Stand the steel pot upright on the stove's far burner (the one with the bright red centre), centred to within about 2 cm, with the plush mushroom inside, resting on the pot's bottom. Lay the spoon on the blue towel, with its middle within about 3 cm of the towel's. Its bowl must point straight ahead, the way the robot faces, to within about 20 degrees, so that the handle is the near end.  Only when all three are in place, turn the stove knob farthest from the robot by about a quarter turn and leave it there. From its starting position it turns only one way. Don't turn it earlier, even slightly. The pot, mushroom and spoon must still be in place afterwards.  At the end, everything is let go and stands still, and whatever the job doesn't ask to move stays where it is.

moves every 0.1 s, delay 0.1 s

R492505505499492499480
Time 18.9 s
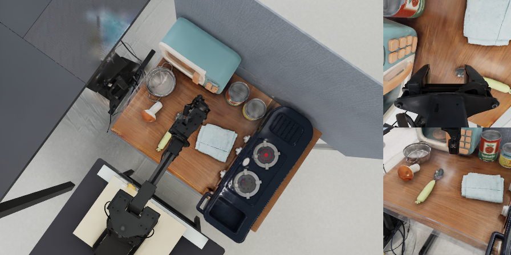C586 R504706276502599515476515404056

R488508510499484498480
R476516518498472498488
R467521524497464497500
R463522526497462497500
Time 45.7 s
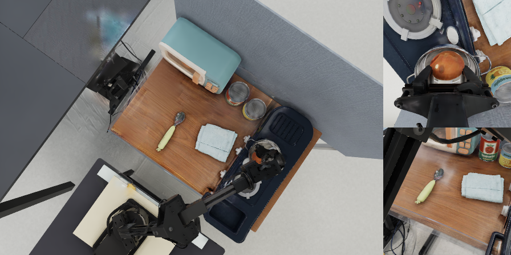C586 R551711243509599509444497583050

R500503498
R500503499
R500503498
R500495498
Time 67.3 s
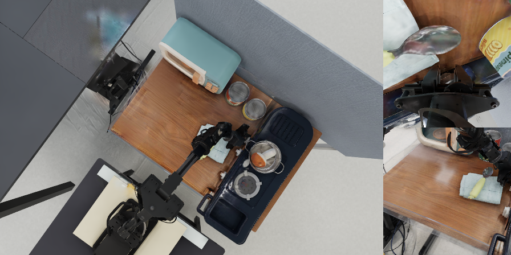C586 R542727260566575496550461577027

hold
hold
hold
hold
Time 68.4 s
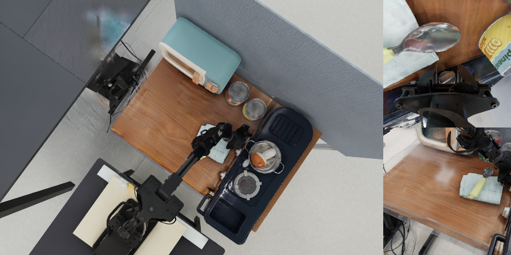C586 R543727260566575496550460577035

R500499502
R500499502
R500499502
R494498507
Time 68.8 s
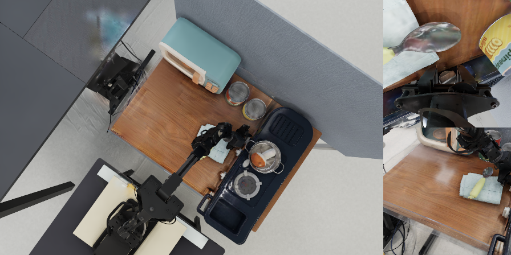C586 R543727260566575496550460577035

R488498510
R488488511499499504509
R491478510498498508509
R486466513499498511505
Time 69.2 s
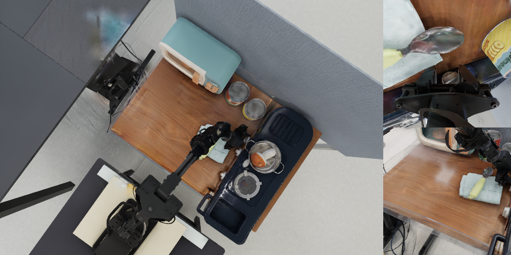C586 R540726260562578493553465577040

R482455515499498513500
R468456516499496515500
R455462515499496517500
R447472513499495518500
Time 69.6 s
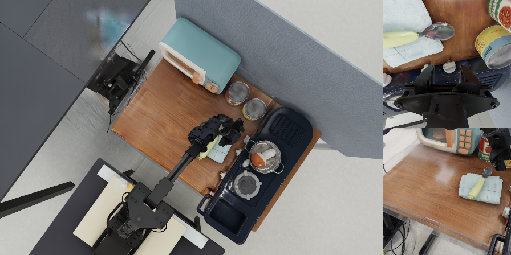C586 R530713262543589489559481579043

R444476514499495518500
R453482511498495514500
R462485509499495511500
R478490507501497506500
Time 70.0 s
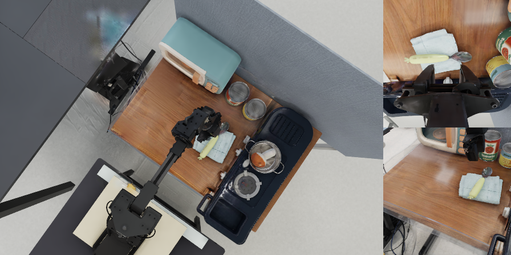C586 R511705265522597487559498581043

R492494505
R498497503
R498498503
R498498503
R498498503
R499498502
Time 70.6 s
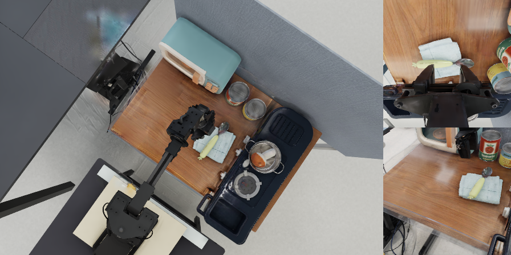C586 R508704266519597487558499582043

R499498501
hold
hold
hold
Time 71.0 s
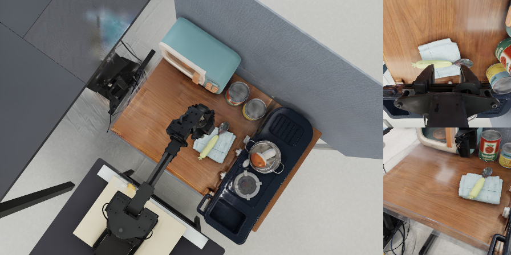C586 R508703267519597488557499582043

hold
hold
hold
hold
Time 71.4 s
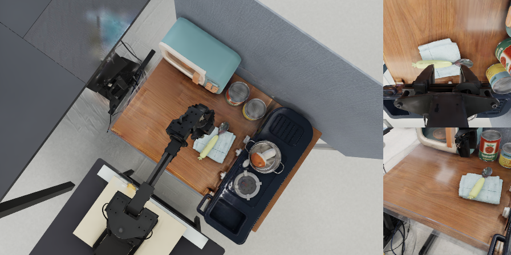C586 R508703267519597488557499582043

hold
hold
hold
hold
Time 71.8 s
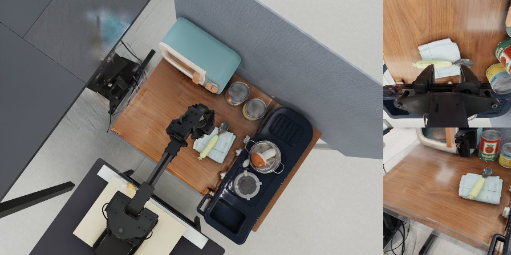C586 R508703267519597488557499582043

hold
hold
hold
hold
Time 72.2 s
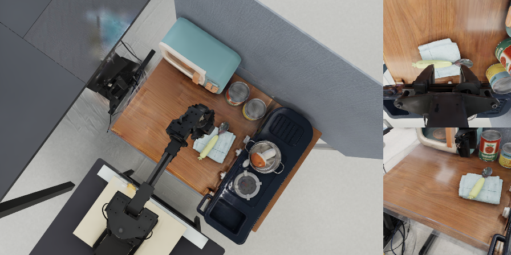C586 R508703267519597488557499582043

done
